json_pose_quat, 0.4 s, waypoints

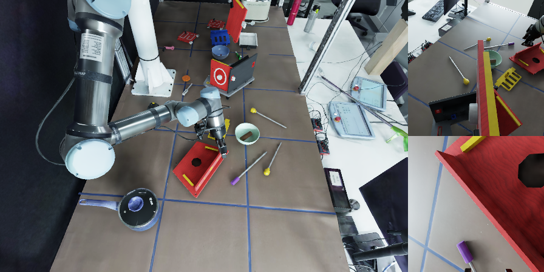R 464 -599 129, 25 -37 -90, -25 87 -43, 41. L 474 115 469, 22 -61 -76, -88 -46 11, 9. Camera 404 -1125 1024, -3 57 -82, 100 7 1
{"right": {"position": [0.464, -0.599, 0.129], "rotation": [0.100, -0.149, 0.962, -0.205], "gripper": 0.041}, "left": {"position": [0.474, 0.115, 0.469], "rotation": [0.221, 0.813, -0.470, 0.263], "gripper": 0.009}}

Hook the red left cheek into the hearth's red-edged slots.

{"right": {"gripper": 0.040}, "left": {"position": [0.506, 0.187, 0.403], "rotation": [0.205, 0.811, -0.456, 0.304], "gripper": 0.000}}
